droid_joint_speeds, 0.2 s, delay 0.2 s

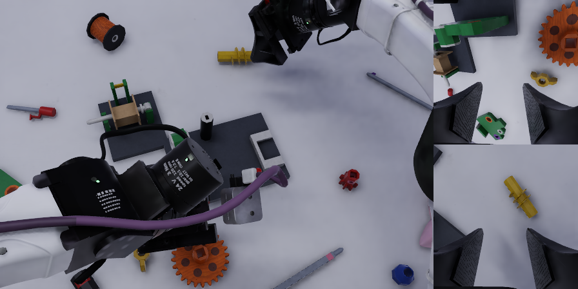R joints 13 130 112 -36 -32 -32, 519 -107 113, 36 63 -69, 84 -54 -5, 54. L joints -59 86 62 -39 -13 28, 219 56 124, 42 -26 -87, -90 -18 -39, 51. Camera 3 12 706, 47 -5 -88, -1 -100 5

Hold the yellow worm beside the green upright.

[-0.20, 0.54, 0.43, -0.14, -0.44, -0.51, 0.40, -0.40, -0.35, -0.34, 0.25, -0.15, -0.52, 0.41]
